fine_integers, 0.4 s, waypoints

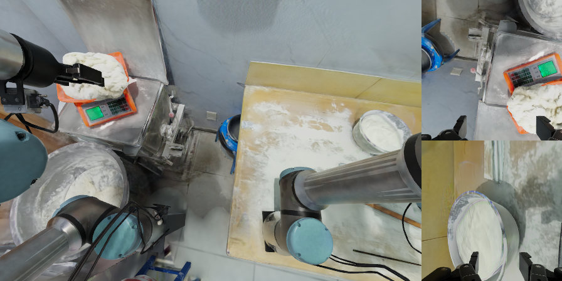R 280 -732 129, 71 -12 -69, -68 13 -72, 54. L 371 334 428, 48 1 -88, 0 100 2, 88. Camera 72 -2 767, 38 2 -92, 2 -100 -2
28048,-73199,12920,-16025,19204,-8070,5424,37086,33444,42802,114,26425,199,8754

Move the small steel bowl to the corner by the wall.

29311,-73092,9958,-16045,19206,-8106,4203,37088,33447,42804,114,26424,201,8760
